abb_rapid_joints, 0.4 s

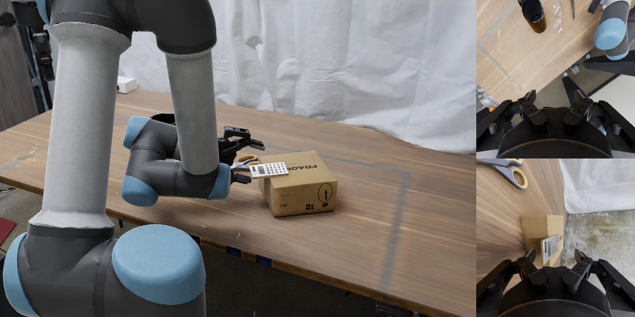R joints -163 -55 133 -199 -156 -35, 471 -200 112, 48 -81 -34, 18 -29 94, 85. L joints -204 -116 115 -89 -90 17, 333 250 319, 1 0 -100, -65 -76 -1, 85. Camera -365 -526 620, 80 35 -48, 40 -91 0
T_ROB_R: MoveAbsJ [-162.7,-55.4,132.7,-199.5,-156.3,-35.3], vmax, fine, tool0;
T_ROB_R: g_MoveTo 84.9;
T_ROB_L: MoveAbsJ [-203.7,-116.5,115.2,-89.4,-90.1,17.0], vmax, fine, tool0;
T_ROB_L: g_MoveTo 84.9;

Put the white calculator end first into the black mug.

T_ROB_R: MoveAbsJ [-164.6,-54.4,132.0,-203.6,-155.1,-39.1], vmax, fine, tool0;
